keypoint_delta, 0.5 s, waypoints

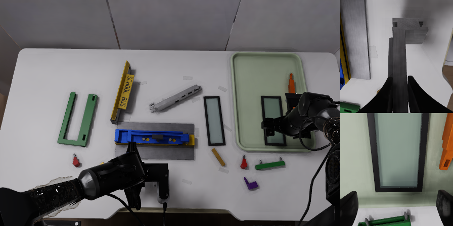R 359 867 280, -1 100 1, 100 1 -5, 81. L -90 813 137, -5 99 12, 4 12 -99, 14. Camera 929, 1 93 37, 100 -1 0

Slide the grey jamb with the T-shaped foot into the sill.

R500501500496501499505501499 L494510495470489560487487529
